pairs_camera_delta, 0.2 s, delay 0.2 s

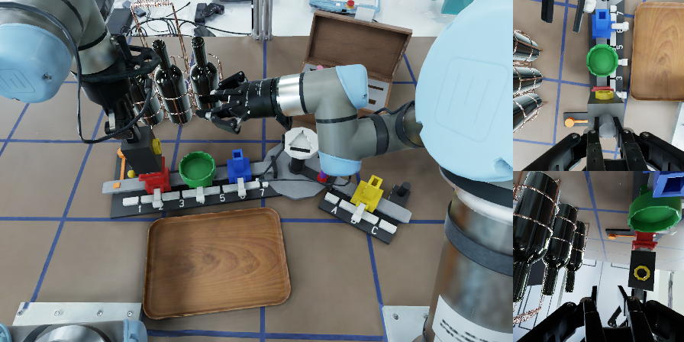R -111 -136 668, -93 3 38, -12 93 -36, 32. L -246 -76 626, 1 54 84, 15 83 -54, 23. Camera 702, -1 -54 -84

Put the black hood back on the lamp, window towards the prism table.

R: position x=+0 y=+0 z=+0 rotation rx=+0.0 ry=-0.1 rz=+0.0 grip=+1 | L: position x=+0 y=+11 z=+16 rotation rx=-0.2 ry=+0.0 rz=-0.1 grip=-23
